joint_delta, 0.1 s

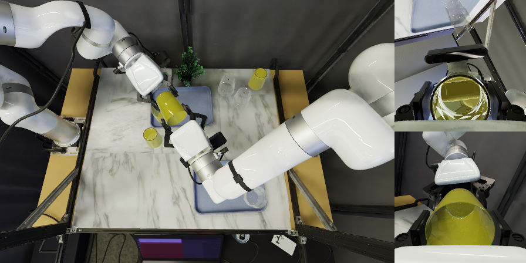R joints 31 17 -61 -92 90 -62, -20 20 298, 85 53 3, 49 -80 33, 74. L joints 29 -8 -44 -82 68 -28, 26 43 287, -70 -63 -34, 48 -76 44, 65. Camera -282 -56 872, 33 0 -94, 1 -100 0

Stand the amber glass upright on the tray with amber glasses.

R500500500500500500472 L500500500500500500485
